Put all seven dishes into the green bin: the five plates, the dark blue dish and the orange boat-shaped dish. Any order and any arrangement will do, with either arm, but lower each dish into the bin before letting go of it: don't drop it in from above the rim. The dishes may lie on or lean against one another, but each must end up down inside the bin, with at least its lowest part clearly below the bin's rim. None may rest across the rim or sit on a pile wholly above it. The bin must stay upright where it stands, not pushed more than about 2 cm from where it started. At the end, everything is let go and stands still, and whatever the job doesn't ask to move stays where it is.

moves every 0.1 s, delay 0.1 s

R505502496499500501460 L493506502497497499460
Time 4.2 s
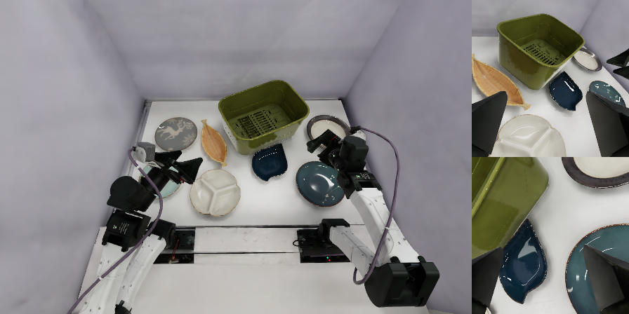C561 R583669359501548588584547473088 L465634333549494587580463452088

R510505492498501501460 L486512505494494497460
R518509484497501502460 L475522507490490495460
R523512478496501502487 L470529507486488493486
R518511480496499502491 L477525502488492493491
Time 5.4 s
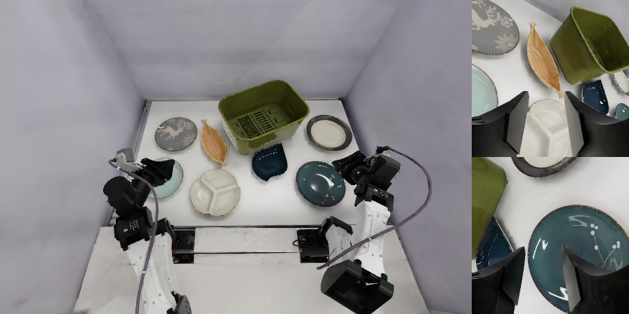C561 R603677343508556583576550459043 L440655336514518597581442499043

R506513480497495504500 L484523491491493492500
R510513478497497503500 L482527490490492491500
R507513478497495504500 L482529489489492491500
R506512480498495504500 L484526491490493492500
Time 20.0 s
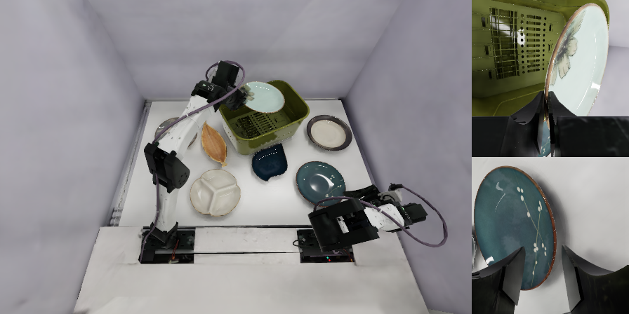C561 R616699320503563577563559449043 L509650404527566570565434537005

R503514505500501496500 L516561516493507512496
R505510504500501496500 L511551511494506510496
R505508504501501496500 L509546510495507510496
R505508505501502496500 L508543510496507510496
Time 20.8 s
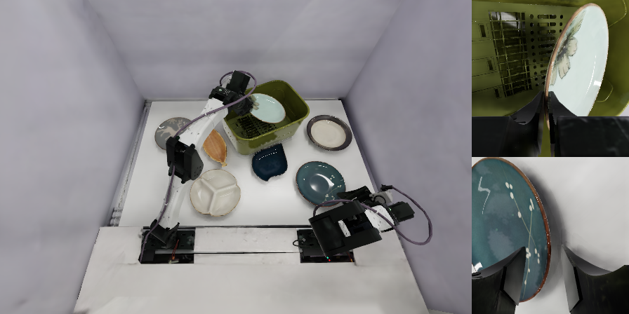C561 R614706322503564577564558449037 L515671411524573564576445534005

R501504505500502497495 L503547503495505509496
R503502505501502497495 L500545501495504507496
R502501505501502497500 L499540499496503506496
R503501504501502498500 L499537500497503505496
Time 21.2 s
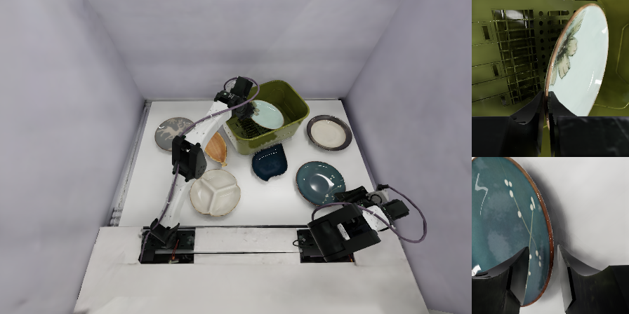C561 R613707323503564577564558450033 L516683412522577560580451533005

R504501504501502497500 L499532500498502504496
R503501504 L500525501499502503496
R503501503501501497500 L500520500499502503496
R504500503501501497500 L500516500
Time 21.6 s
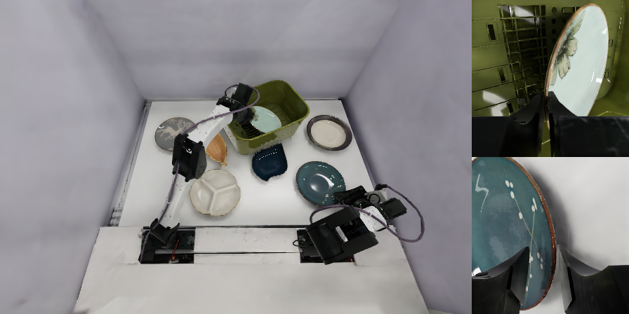C561 R612708324503564577564558449033 L516689412521577560581452533005

R504500503501501497500 L500516500
R503500503 L499519498499502502496
R502501504501501497494 L498517497498502503496
R502501504501501497494 L497513497498502503496
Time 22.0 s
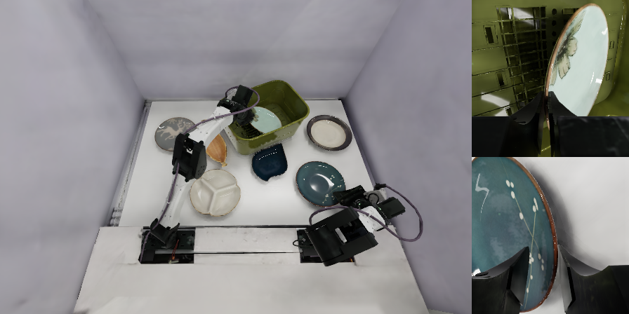C561 R611709324504564577564558449030 L517692412522577560581451533005

R503500504 L497506496499502503496
R504499503 L497506496498502503496
R504498503 L497506496498502503496
R504498502 L496506495498502503496
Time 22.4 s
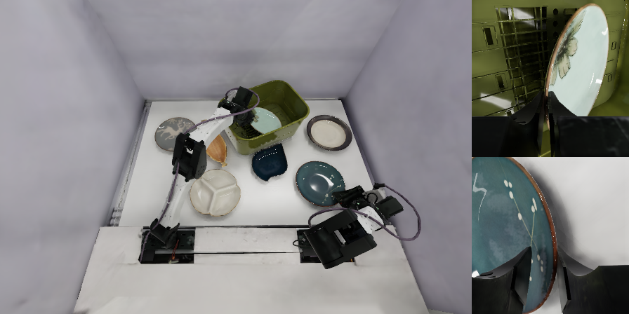C561 R611709325504564577564557449028 L517692413522577560581451533005

R504498502 L497505495498502503496
R503498502 L497506495498501503496
R503499502 L497506495498501502496
R501499501 L497506495497501502496
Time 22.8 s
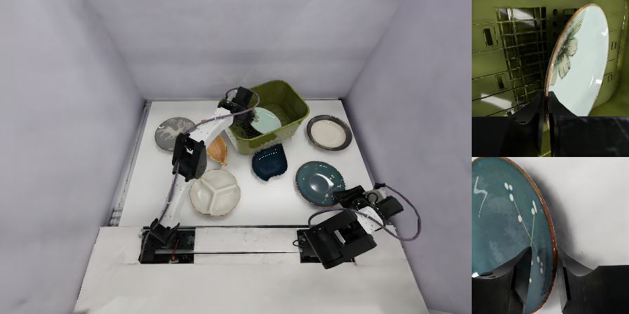C561 R612709325506563577565557449028 L517692413522576561581451532005

L497506495497501502496
L497506495497501502496
L497505495497500502496
L496505496498500502496
L497505496498500502496
R499500500499500501472 L497505496498500502523
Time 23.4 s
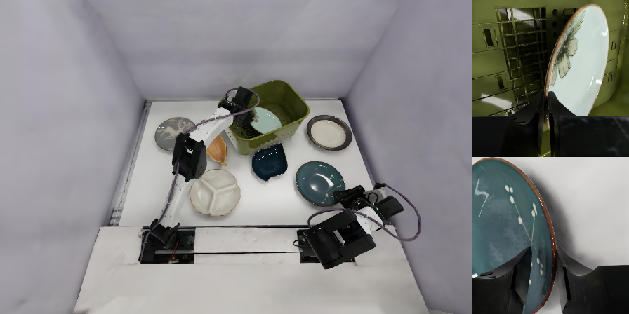C561 R612709325506563577565556449022 L517692413522576561581451532005

R499500500499500501472 L497504495498500502523
R499499500500500501483 L497504496498500501521
R501500498499500499486 L500500500
R501492499500499500486 L500488502
